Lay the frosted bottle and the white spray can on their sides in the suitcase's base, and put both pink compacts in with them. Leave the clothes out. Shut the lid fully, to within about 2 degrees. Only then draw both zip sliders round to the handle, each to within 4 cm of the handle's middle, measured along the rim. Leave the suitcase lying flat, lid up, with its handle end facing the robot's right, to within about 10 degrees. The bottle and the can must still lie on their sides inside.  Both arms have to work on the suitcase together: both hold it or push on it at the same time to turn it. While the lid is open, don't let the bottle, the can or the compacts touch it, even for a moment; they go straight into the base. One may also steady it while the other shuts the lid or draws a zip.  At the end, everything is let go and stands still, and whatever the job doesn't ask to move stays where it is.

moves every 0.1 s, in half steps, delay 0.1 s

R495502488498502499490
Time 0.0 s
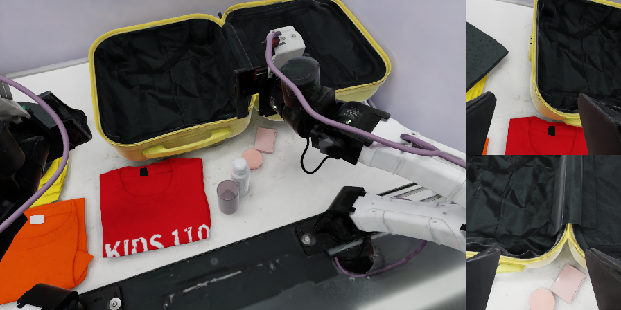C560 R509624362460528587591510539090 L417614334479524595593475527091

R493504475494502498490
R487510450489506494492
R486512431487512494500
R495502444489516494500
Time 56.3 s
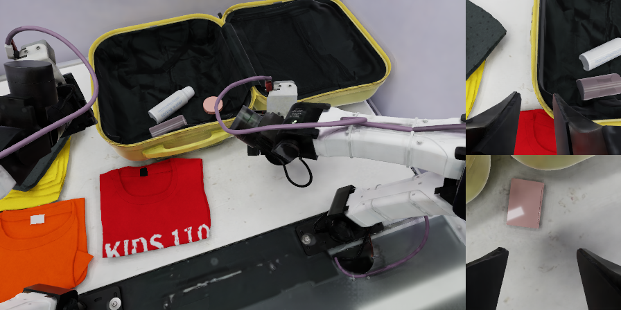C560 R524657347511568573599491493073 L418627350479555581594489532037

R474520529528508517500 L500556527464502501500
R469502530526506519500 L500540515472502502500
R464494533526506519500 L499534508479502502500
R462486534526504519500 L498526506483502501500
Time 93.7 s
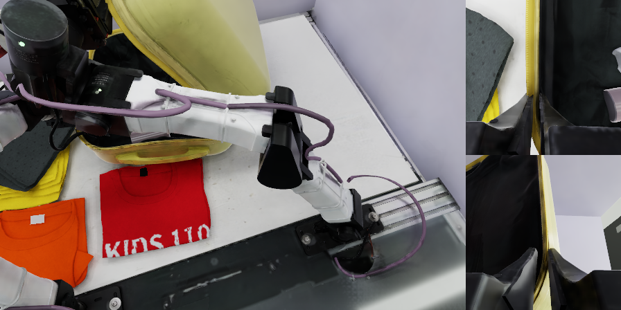C560 R451565361501494600492401494009 L404652364493576565599500511009

R511512485495508503492
R513510485496508507493 L496500501
R512510487496508507493
R512510487496508505493
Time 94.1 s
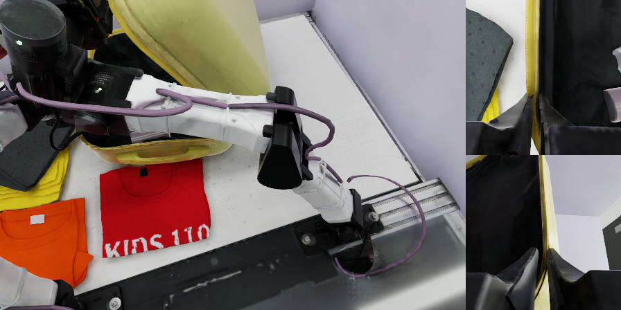C560 R451565361501494600490401494008 L404652364493576565599500511009

R511510487494508505493 L496500501
R511510487494508505493 L496500501
R511510487496508505493 L496500501
R511510487496508505493 L496500501
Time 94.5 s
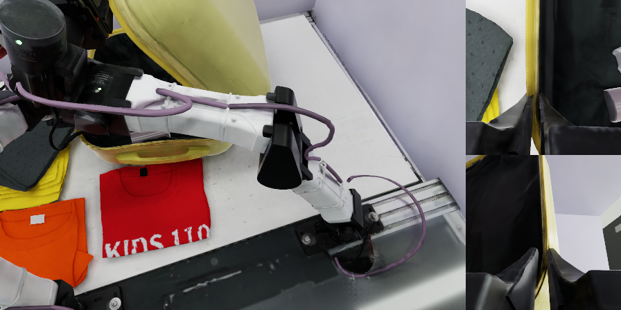C560 R451565361502494600490401495008 L404652364493576565599500511009

R511510487496506507493 L496500501
R511512487496506505493 L495500503
R508512482497502503540 L496500501502498501540
R505514477496498501540 L495500503502498501540
R498514466497488497540 L494492498503496499537
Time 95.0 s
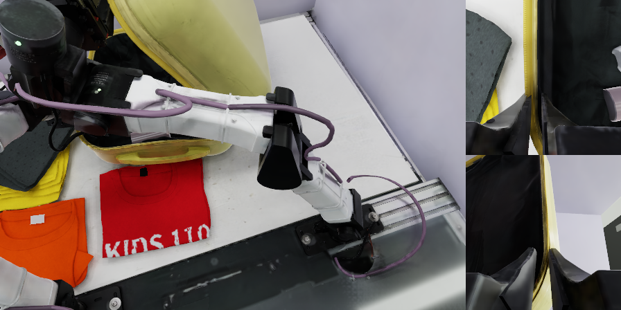C560 R451566359503495600490401496029 L406653363494576564600500509029

R495506475500478494540 L477476501504490499505
R505494483501474496540 L471456493504488501500
R507484483502468501530 L471436487504488501500
R511480493501472504507 L459412477508490501500
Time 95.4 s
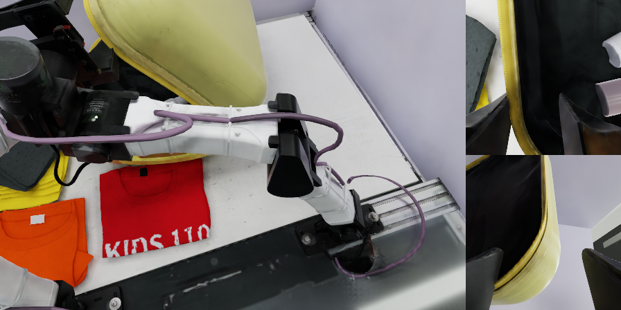C560 R446571350492497600479402495086 L408654362497578563600500506050

R511482499500478506500 L447386475516492501500
R508488509499484508500 L424380474525492502500
R502498513499490504500 L405388476529492501500
R497508516497492501500 L408408479527494502500
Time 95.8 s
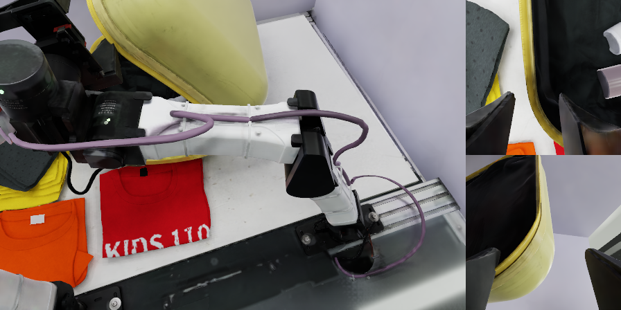C560 R447568347483497599480402493091 L404645358497576565600499506050

R490514518497492501500 L406426479527498502500
R486516519496494505500 L409440477527500502500
R479520519496494507500 L403446474529502501500
R483518520497496510500 L421450483527500502500
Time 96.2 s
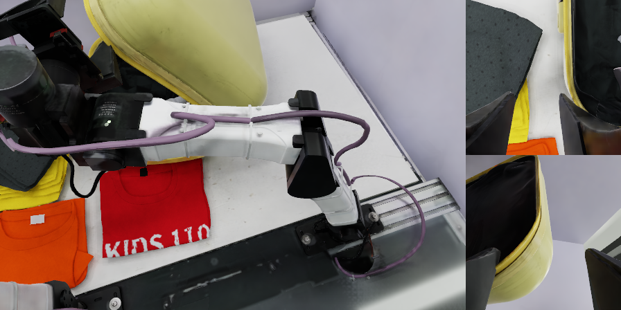C560 R445570346480498598476403493091 L391638354497569572600498506050

R473528519496496507500 L423442486530502503500
R464536520496496507500 L425438487532502504500
R458542520494496506500 L410438480534502505500
R466538521496496507500 L418442480530498505500
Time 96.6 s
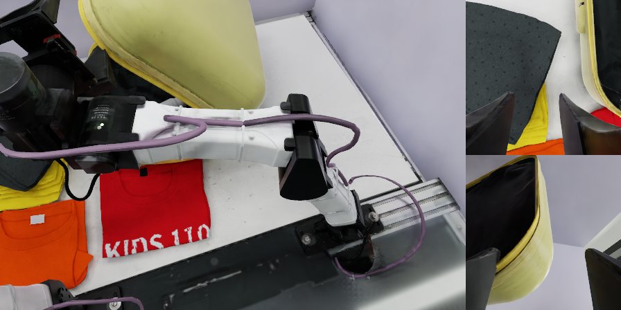C560 R441572346478499598476403493091 L381635351499563578600497504050

R460546519494494506500 L422440482532502506500
R458550520494494506500 L424440480534504506500
R464544520494496506500 L433444481532504506500
R454558519494494506500 L435448479527500507500
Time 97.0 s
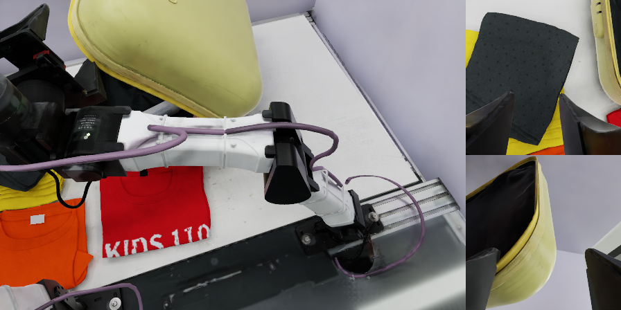C560 R435578345476500597474404494091 L370631348500554584600496502050

R450566520492492504500 L452450485523502507500
R464550522493496508500 L465458491519500506500
R464556522491494508500 L469464490515498505500
R464558522491494508500 L475468494511496506500
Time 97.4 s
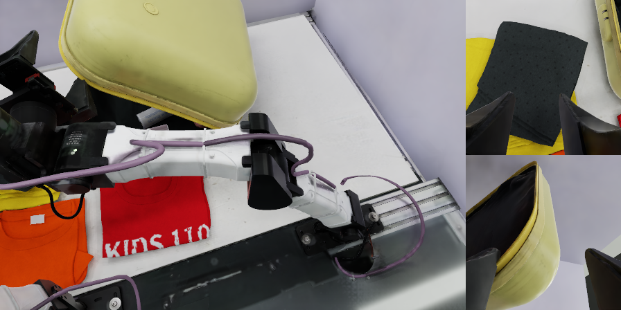C560 R426588344471503596470405494091 L365628346501548588600497500050

R476542524493496510500 L479472493509496505500
R473550525491496510500 L479474493509494505500
R469558524489494509500 L477474493508492502500
R479542525490496512500 L479476493508492502500
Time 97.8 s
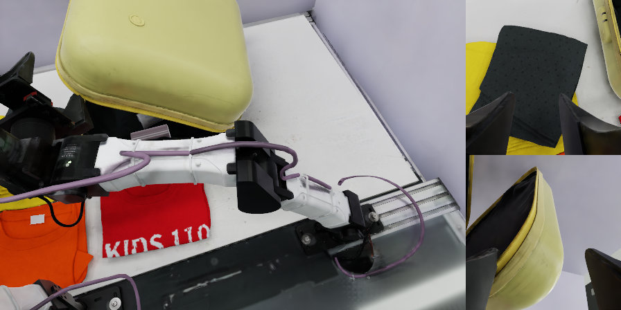C560 R421597343467506594467406495091 L364627346502546589600498499050

R475552526489496509500 L487480496506494502500
R473556525487494508500 L496482499
R473562525483492507500 L500488500
R471568524481490507500 L500494500
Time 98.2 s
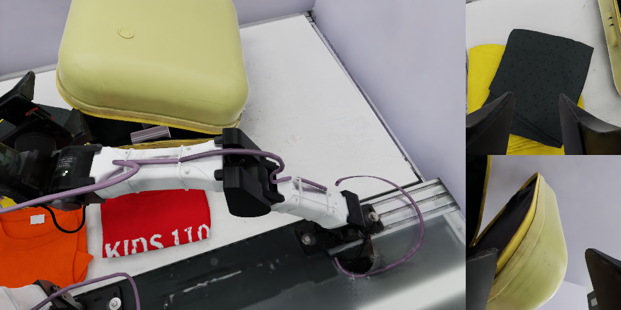C560 R415607342464511592464407497091 L362625345499544590600500501050

R475564526479490506500
R479556527479492508500
R485546527481492509500
R488538530480494510500
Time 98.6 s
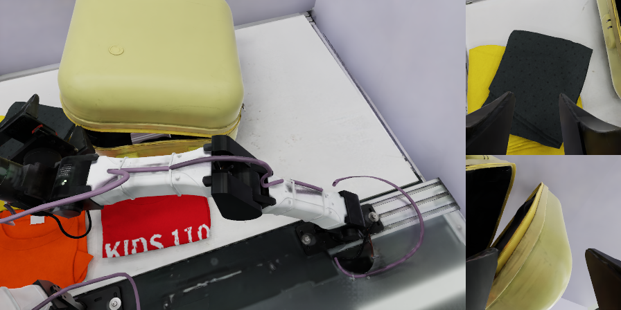C560 R411621341458521589457410501091 L362624345499543590600499502050

R490530531482494511500
R492532531482494511500
R495536530485498508500
R500542534486498506500
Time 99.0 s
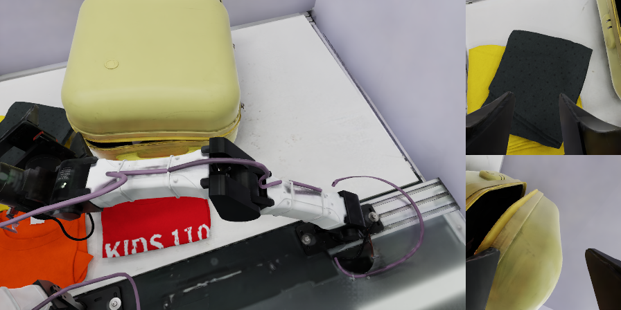C560 R408626340453526584456410503091 L362624345499543590600499502050

R498550533484498503500
R496558532483496501500
R495544528484498505500
R497544524484500505500
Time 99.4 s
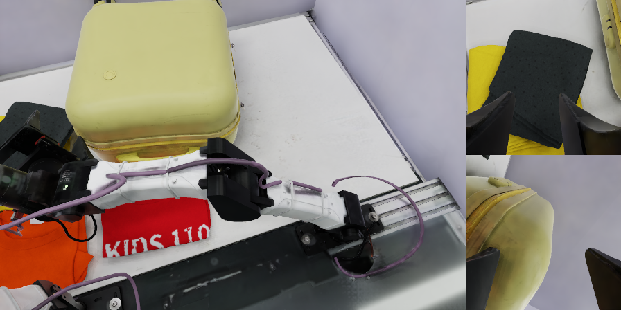C560 R407629339451529582454412504091 L362624345499543590600500502050

R499542516484502505500
R497542510486502506500 L500504500
R495538503486504506500 L500506500
R492534498487504507500 L500506500
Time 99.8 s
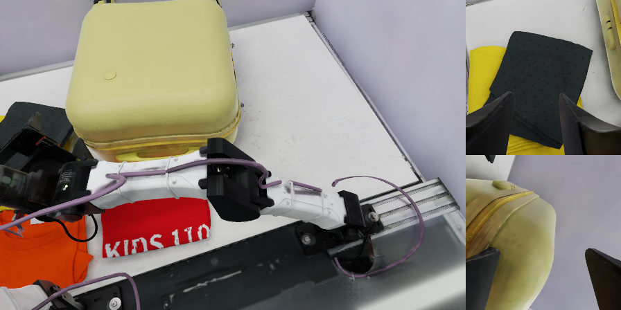C560 R407630339451531581453412505091 L362623345499543590600500502050

R492530487489504507500 L500506500
R494528486491504508500 L500504500
R499528496491506508500 L500506500
R503524505493508508500 L500504500
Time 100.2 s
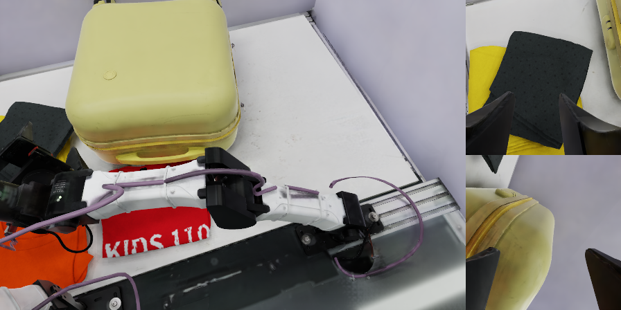C560 R404630332448531580453412504091 L362624345499543590600500502050

R504522514495510509500 L500504500
R503518518495510509500 L500504500
R501518515495510509500
R503518518495508509500
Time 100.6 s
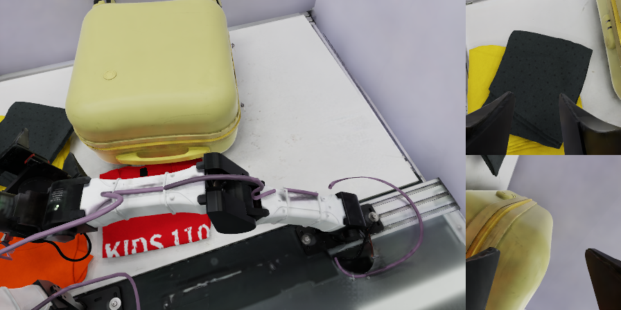C560 R404630330448530580454411503091 L362624345499543590600499502050

R503520516495508509500
R503520516496508507500
R505518518495508509500
R503520522495508509500
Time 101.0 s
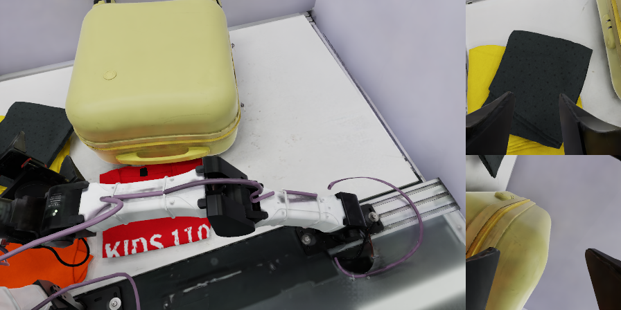C560 R403630327447529580455411502091 L362624345499543590600499502050

R502520526495508509500
R503522530494510506500
R505524531494510506500
R505524531494508506500
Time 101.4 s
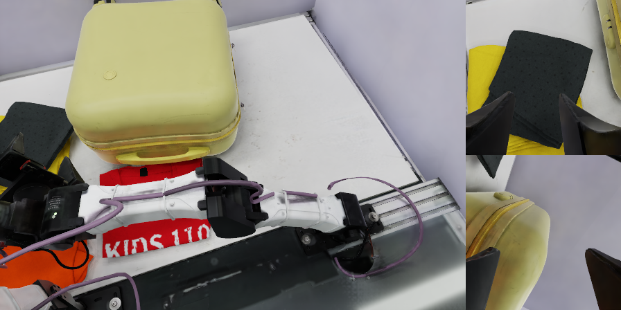C560 R403629327447528580456410502091 L362624345499543590600499502050

R506524527494508505500
R505520523495506503500
R504504520496506505500
R501500515
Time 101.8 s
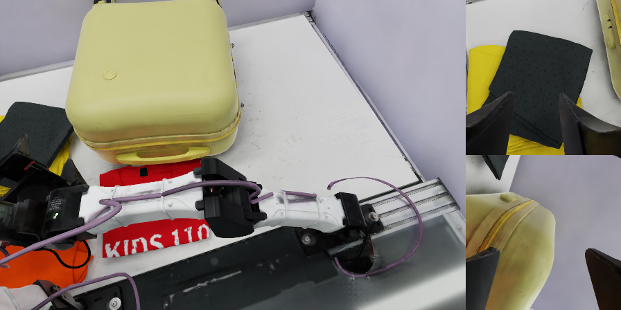C560 R403632329448529581457410505091 L362624345499543590600499502050

R500500506
hold
R498498493
R498498493
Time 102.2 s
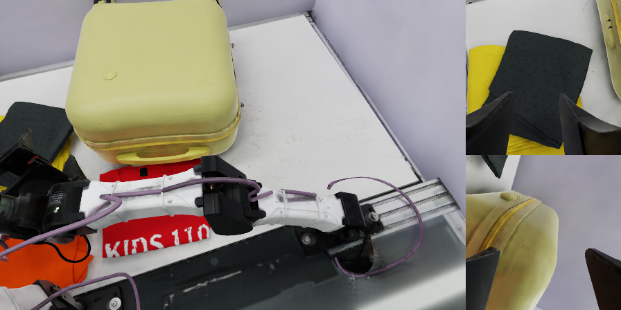C560 R404632330449529581459409507091 L362624345499543590600499502050

R498498493
R499500496
hold
hold
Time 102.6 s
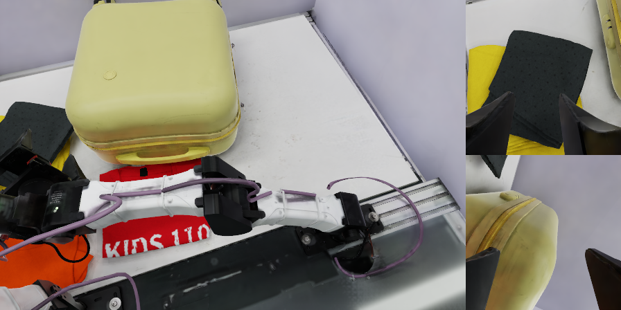C560 R404632330449529581458409507091 L362624345499543590600499502050

R503492503497498501460 L500500500500500500460
R508484507496496501460 L500500500500500500460
R520462517488494505460 L500500500500500500461
R532436525481490509481 L500502500500500500489
